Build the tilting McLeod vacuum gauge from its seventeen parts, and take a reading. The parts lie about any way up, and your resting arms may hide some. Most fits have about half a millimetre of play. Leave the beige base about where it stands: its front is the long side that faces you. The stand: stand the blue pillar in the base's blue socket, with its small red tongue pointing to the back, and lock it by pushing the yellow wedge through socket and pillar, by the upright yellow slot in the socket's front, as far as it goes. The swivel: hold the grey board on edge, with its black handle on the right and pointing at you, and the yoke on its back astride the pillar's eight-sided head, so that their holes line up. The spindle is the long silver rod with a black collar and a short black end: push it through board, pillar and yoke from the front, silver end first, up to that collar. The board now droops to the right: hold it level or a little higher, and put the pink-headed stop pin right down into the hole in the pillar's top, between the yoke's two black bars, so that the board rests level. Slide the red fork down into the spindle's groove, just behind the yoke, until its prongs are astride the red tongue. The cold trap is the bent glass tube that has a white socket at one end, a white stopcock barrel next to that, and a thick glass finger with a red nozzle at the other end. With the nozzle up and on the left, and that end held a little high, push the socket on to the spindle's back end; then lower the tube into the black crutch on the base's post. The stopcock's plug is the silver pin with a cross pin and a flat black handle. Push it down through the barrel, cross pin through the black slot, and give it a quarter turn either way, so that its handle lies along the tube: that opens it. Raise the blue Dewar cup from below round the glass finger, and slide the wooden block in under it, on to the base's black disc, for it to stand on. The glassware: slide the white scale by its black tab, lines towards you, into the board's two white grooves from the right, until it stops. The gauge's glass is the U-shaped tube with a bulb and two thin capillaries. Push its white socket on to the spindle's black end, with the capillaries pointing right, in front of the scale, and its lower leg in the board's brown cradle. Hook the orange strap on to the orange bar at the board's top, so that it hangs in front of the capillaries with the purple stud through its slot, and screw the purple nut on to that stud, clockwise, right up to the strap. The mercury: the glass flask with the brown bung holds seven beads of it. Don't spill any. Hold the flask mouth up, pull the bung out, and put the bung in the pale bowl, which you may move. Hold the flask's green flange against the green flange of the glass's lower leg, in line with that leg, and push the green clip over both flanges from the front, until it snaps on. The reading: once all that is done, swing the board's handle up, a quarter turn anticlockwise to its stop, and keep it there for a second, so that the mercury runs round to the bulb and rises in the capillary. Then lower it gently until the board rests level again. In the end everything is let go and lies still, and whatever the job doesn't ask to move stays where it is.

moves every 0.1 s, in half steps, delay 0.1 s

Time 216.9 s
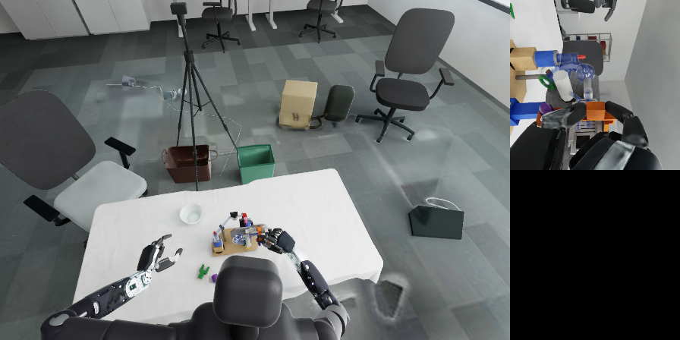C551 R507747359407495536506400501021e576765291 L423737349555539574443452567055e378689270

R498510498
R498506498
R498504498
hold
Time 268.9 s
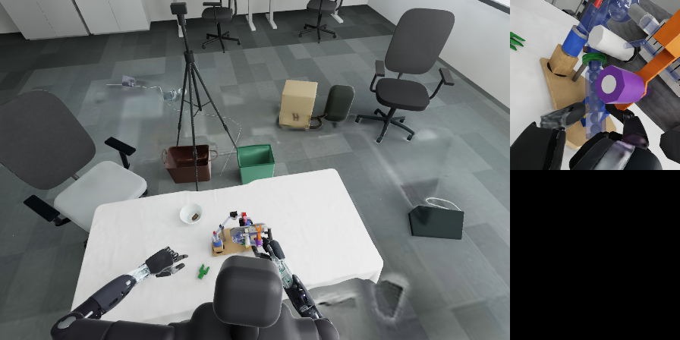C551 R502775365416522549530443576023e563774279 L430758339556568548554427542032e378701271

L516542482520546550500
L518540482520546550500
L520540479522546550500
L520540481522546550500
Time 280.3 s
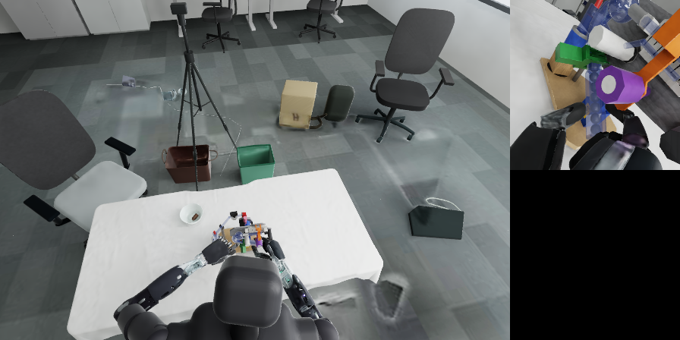C551 R502775365416522549530443576023e563774279 L482750351556559558549420534028e397740289

L487444528448464486500
L489448538446464487500
L487456556444464485500
L486464568444462485500
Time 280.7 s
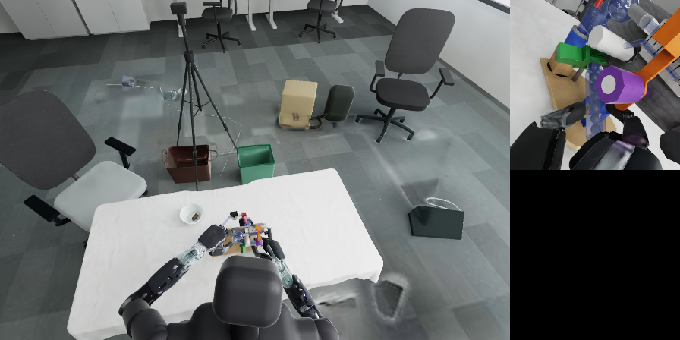C551 R502775365416522549530443576023e563774279 L478740358548576544527439574028e401740294

L484472583446462487500
L485478593446464487500
L485484593452468488500e529446569
L489488586458472489500e524438564
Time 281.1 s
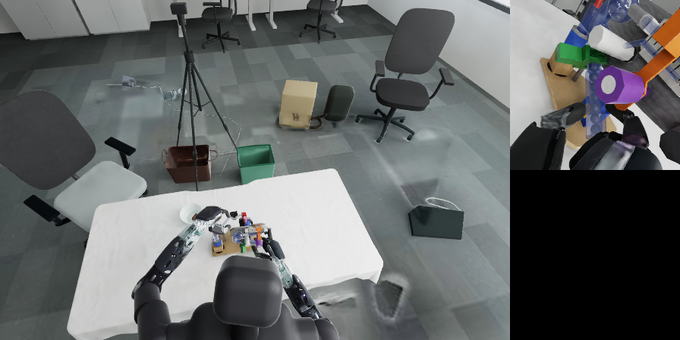C551 R502775365416522549530443576023e563774279 L474736375547585523499474597028e409736307

L485494574467476494500
L490496562471482496500
L498496532483490496500
L503494510e501482510
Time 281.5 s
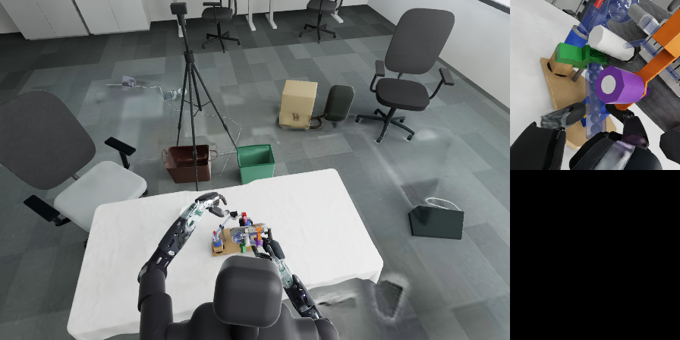C551 R502775365416522549530443576023e563774279 L471735389548587511483498598028e413727316

Le494490503
hold
hold
hold
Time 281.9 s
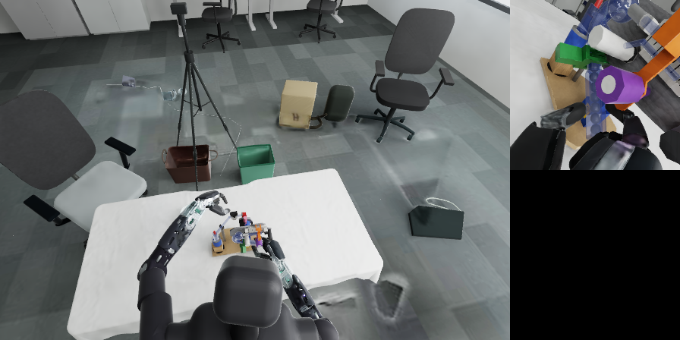C551 R502775365416522549530443576023e563774279 L472735389549587510482499598028e414725317

hold
hold
L508518501
L514534502
L522548501
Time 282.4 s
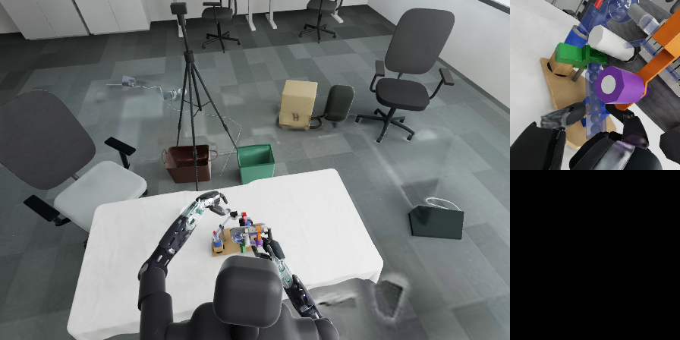C551 R502775365416522549530443576023e563774279 L473736390549587511482498598028e414726317

L522552501e506504501
L520546500e500498502
L510536503
L508526501
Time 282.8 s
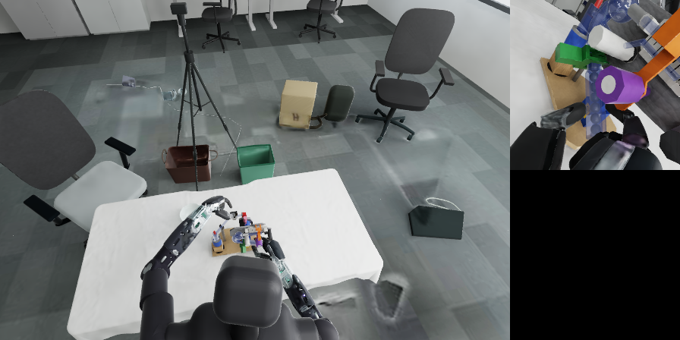C551 R502775365416522549530443576023e563774279 L476746390549587510482499598028e416727317

L510524499
L508520499
L506516499e498494502
L504510500500500500468e496492502
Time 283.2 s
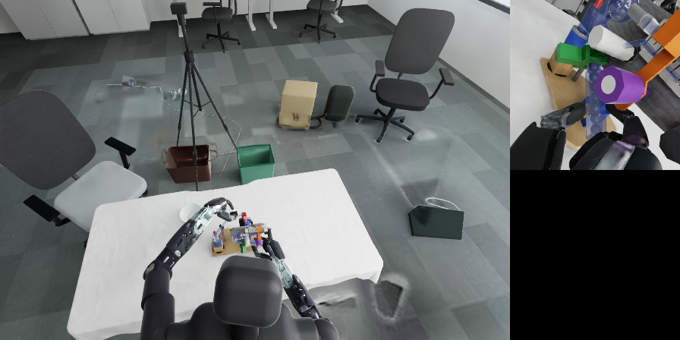C551 R502775365416522549530443576023e563774279 L478750390549587510482499598028e417729317

L498502502502500502468
L500500500500500500490
L500498500500500500494
L500498500500500500494
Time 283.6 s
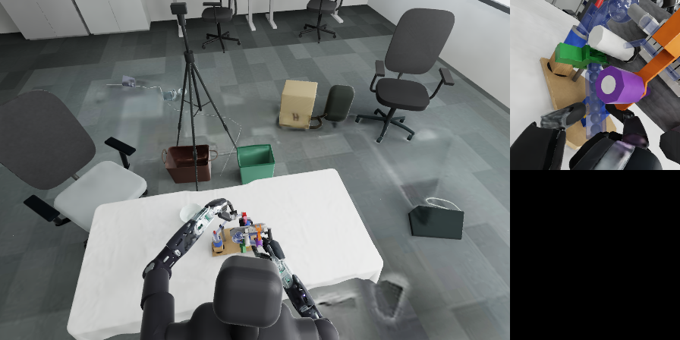C551 R502775365416522549530443576023e563774279 L478751390549587510482499598010e417728318

L500498500500500500494
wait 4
L500500498502502500494
L500500498
L501500496500504500494
L501500496
L501500494500506500494
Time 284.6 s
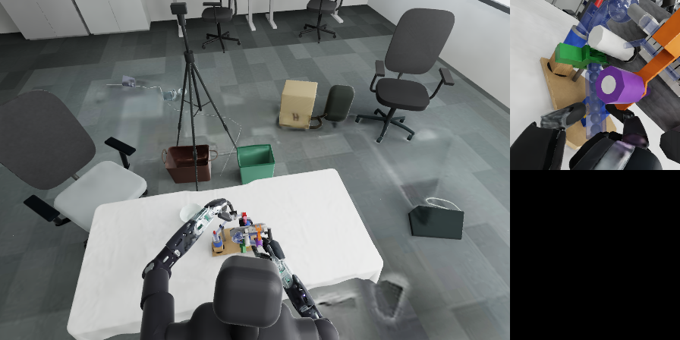C551 R502775365416522549530443576023e563774279 L478751390549587510483499598010e417728317

L503500494
L503500494500504500494e492488503
L503500494500504500494e492486503
hold
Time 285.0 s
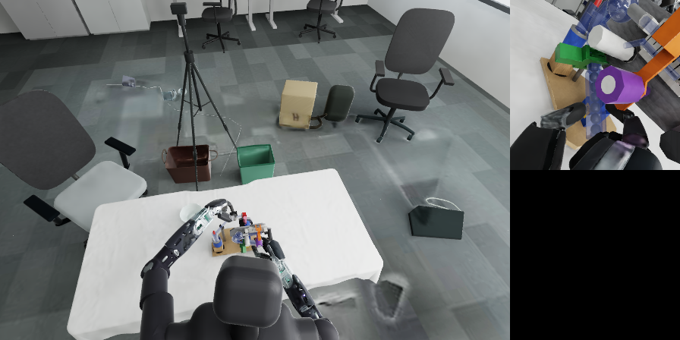C551 R502775365416522549530443576023e563774279 L478751389549587509485498599010e416727318

L500500500500500500494
hold
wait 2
R500500500500500500523 L500500500500500500525
R500500500500500500523 L500500500500500500525
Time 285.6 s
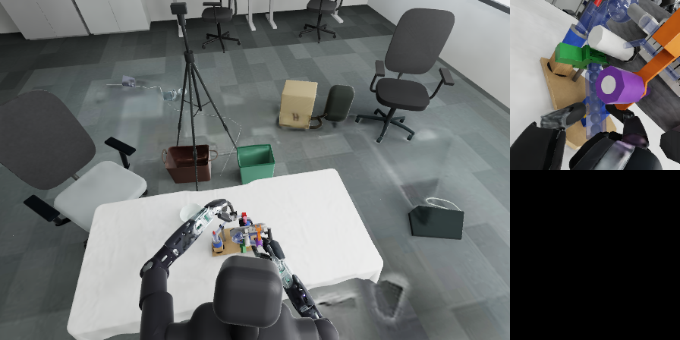C551 R502775365416522549530443576023e563774279 L478751389549587509485498599011e415726318

R500500500500500500518 L500500500500500500515
R500500500500500500505 L500502500500500500505
hold
hold
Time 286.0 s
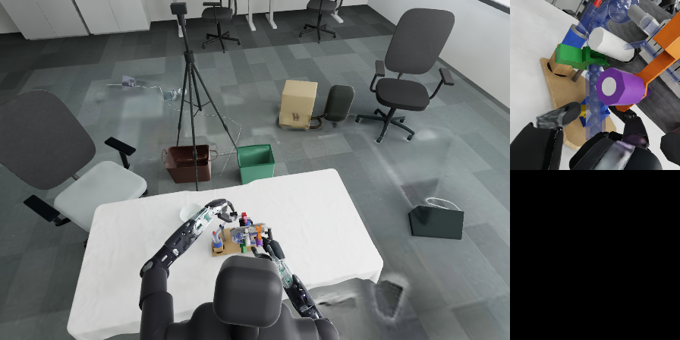C551 R502775365416522549530443576034e564773279 L478750389549587509485498599023e415725318

hold
R516502496 L494486499
R530506494 L488468498
R547514488501502496500 L479454497
R552514483 L477450495504498500500
R549506470509508491500 L466462482510494497500
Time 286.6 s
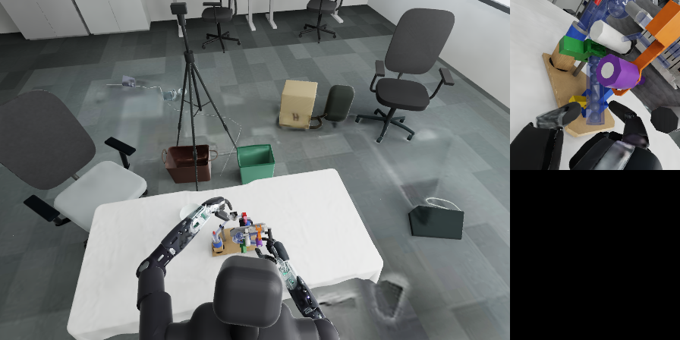C551 R508776363416522550529442576034e567773276 L476744388549587509485498599023e412724317

R539496457516514484500 L454478471513492492500e443500461
R535488445523520475500 L434492458519488490500e427514435
R534480437529524472500 L423496447525484489500
R533472445535526471500 L407500433528480484500
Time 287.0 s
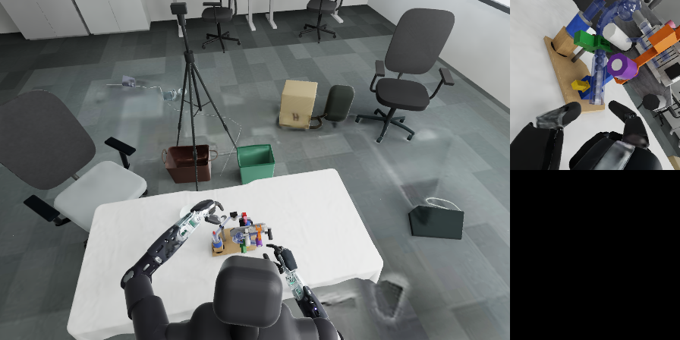C551 R516773355426524563529427562034e573770266 L466739382553581523479486597023e401724307

R531466456536526469500 L396502424532480482500
R527456474541524471500 L389504419532478482500
R525450487545524470500 L389506417532476482500
R519450504543522472500 L393506419532478482500
